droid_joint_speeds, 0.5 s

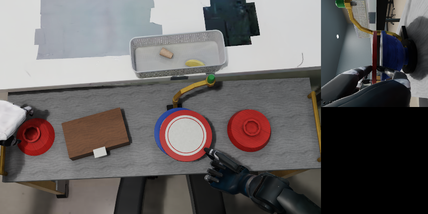R joints -15 -37 46 -12 125 7 -49, 356 -103 -24, 71 70 2, 2 1 -100, 7, tips -3 99 166, -3 134 175, -13 98 123, -34 102 116, -48 104 110. L joints -22 57 -29 13 41 -17 -10, 424 370 -7, -6 3 -100, 86 -50 -7, 67, tips 1 106 135, 1 197 134, 10 127 91, 27 127 89, 49 130 87. Camera 172 20 1004, 28 -1 -96, -4 -100 0

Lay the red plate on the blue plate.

[-0.05, -0.03, 0.12, 0.09, 0.02, -0.05, 0.13, 1.00, 0.000, 0.000, 0.000, 0.000, 0.000, 0.000, 0.000, 0.000, 0.000, 0.000, 0.000, 0.000, 0.000, 0.000, 0.000, 0.00, 0.00, 0.00, 0.00, 0.00, 0.00, 0.00, 0.10, 0.000, 0.000, 0.000, 0.000, 0.000, 0.000, 0.000, 0.000, 0.000, 0.000, 0.000, 0.000, 0.000, 0.000, 0.000]
